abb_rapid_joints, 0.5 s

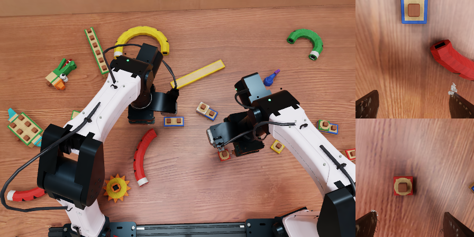R joints 19 88 59 -59 -16 -85, 236 -118 109, -4 28 -96, 97 25 3, 58. L joints -21 110 84 -64 -1 70, 331 123 99, 1 1 -100, -100 2 -1, 61. Camera 19 24 908, 34 1 -94, -2 -100 -1
T_ROB_R: MoveAbsJ [19.4,87.7,59.3,-58.6,-16.2,-85.3], vmax, fine, tool0;
T_ROB_R: g_MoveTo 58.4;
T_ROB_L: MoveAbsJ [-21.3,109.8,83.9,-64.4,-0.6,69.7], vmax, fine, tool0;
T_ROB_L: g_MoveTo 61.3;

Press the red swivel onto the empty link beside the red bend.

T_ROB_R: MoveAbsJ [19.4,89.9,53.6,-54.8,-15.1,-86.4], vmax, fine, tool0;
T_ROB_R: g_MoveTo 57.7;
T_ROB_L: MoveAbsJ [-21.0,109.1,83.8,-64.5,-0.6,70.0], vmax, fine, tool0;
T_ROB_L: g_MoveTo 61.7;
